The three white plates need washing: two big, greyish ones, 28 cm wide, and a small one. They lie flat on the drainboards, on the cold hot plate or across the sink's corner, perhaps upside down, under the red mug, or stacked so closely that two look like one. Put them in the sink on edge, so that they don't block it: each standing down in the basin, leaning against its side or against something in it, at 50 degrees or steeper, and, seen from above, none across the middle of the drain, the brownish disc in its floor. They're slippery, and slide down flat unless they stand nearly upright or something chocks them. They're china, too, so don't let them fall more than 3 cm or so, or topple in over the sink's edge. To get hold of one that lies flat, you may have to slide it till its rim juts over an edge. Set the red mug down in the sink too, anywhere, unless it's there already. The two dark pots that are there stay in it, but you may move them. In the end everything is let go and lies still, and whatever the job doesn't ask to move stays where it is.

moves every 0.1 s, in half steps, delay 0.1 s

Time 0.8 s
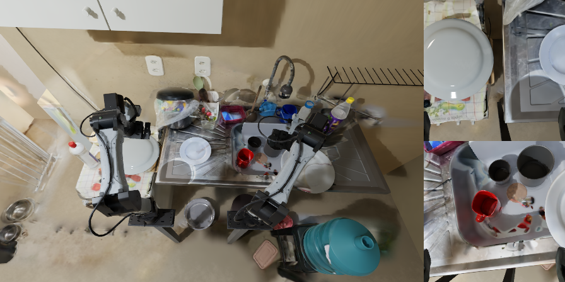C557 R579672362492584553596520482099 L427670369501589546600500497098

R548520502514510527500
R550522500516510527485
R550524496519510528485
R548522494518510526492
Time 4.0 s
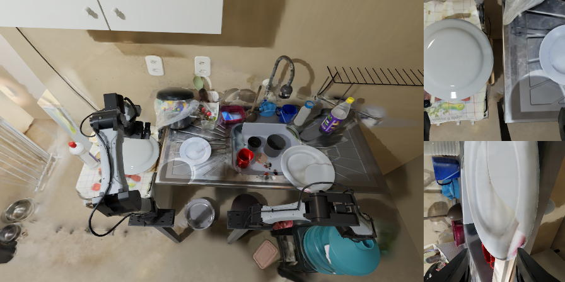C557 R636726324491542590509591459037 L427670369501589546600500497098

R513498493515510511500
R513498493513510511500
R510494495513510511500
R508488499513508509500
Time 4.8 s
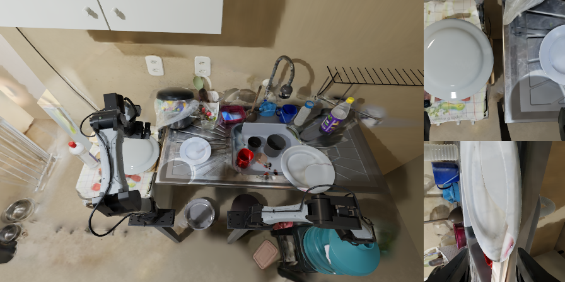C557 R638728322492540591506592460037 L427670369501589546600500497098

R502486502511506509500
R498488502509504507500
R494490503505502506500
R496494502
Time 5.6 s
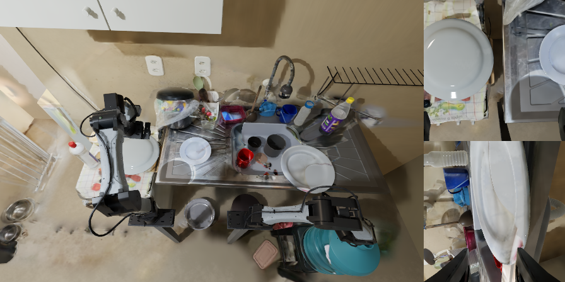C557 R639726323494535594501594465037 L427670369501589546600500497098

hold
R509528507497500494500
R517556513497502488500
R519564514497502488500
R514578523497502492500
R511580535500500496500
R509562551
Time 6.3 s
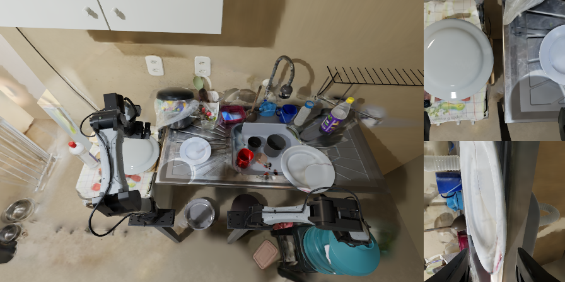C557 R640734323497536593503593464037 L427670369501589546600500497098

R507544560502500498500
R504524562502500498500
R502514562502500498500
R500502544500500496463
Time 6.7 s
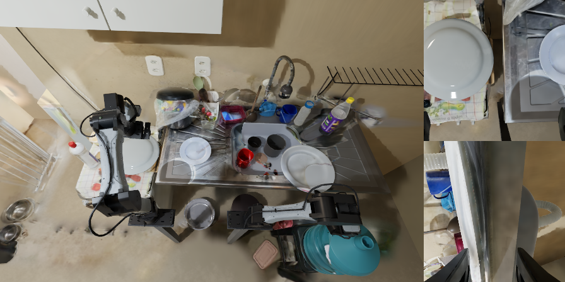C557 R638741331494535593499593464037 L427670369501589546600500497098

R500492528499498494463
R505496514493498491486
R500518504486496495500
R496510504488496497500
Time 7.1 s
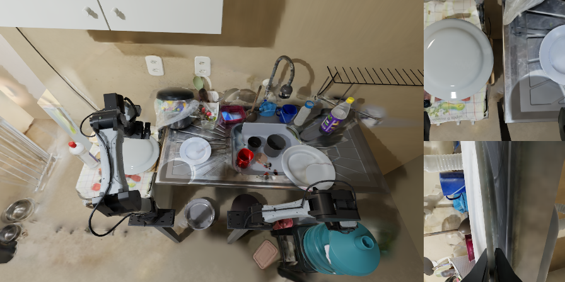C557 R638738335496528596498596471005 L427670369501589546600500497098

R495498507492496499500
R495476512498496500496
R496456518502496502497
R496442522504496498497
R498430526506496495497
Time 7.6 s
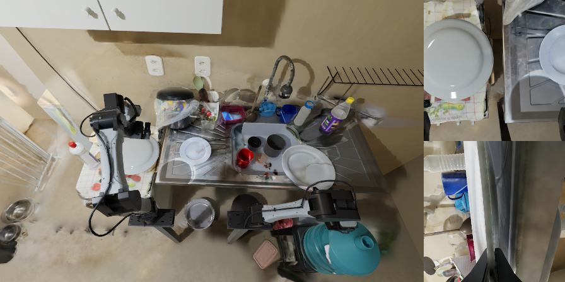C557 R638736336496527596498596473004 L427670369501589546600500497098

R500440524504496496497
R500448522506496497497
R500450520508498499497
R500452520508498499497
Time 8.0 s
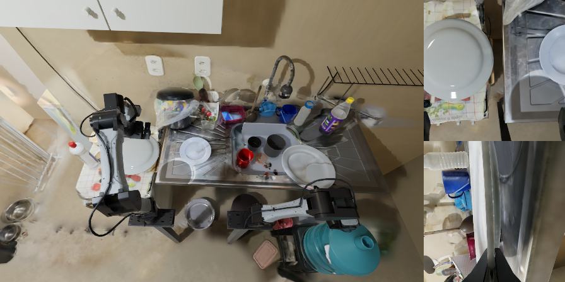C557 R638734336495529595499596471004 L427670369501589546600500497098

R500452520508498497497
R500452520508498497497
R502456518510500497497
R507460513512502497497
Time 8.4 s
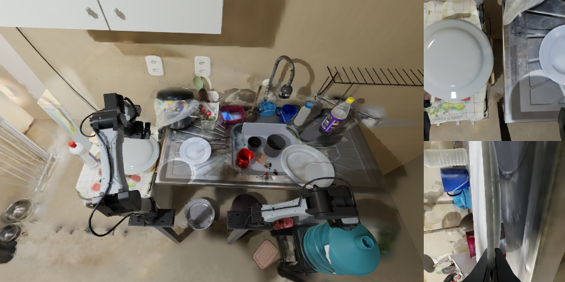C557 R637733337493531595499595469004 L427670369501589546600500497098

R512468505514504497497
R514472503514506495497
R514474503514504495497
R512476503514504495497
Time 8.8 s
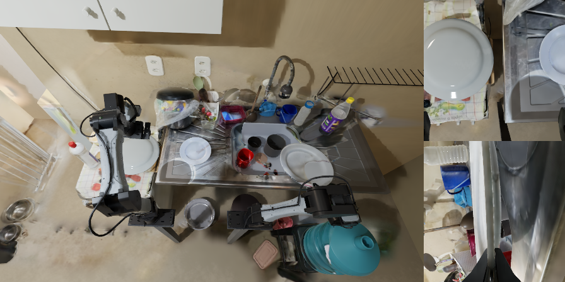C557 R636731339491531595498595468004 L427670369501589546600500497098

R512480501512504495497
R508486501510502495497
R506492501506502495497
R504494502506502495497
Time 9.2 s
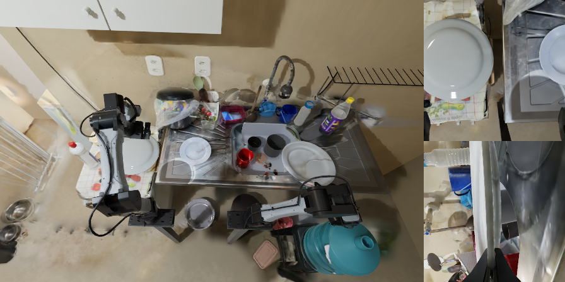C557 R637729339492528596498596472004 L427670369501589546600500497098

R504494500
R504496500
R502496500
R502496500
